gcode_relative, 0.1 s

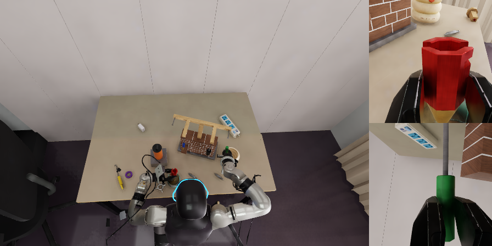R 344 -204 229, 86 -11 -49, 7 99 -11, 16. L 252 79 91, 29 -94 -18, -94 -32 14, 34. Camera -128 33 1189, 56 0 -83, 4 -100 3

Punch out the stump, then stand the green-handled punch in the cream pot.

T1 G91 G1 X6.3 Y-5.5 Z-3.9 A-0.2 B-0.4 C0.1 S0.0
T2 G91 G1 X0.0 Y0.0 Z0.0 A0.0 B0.0 C0.0 S0.0
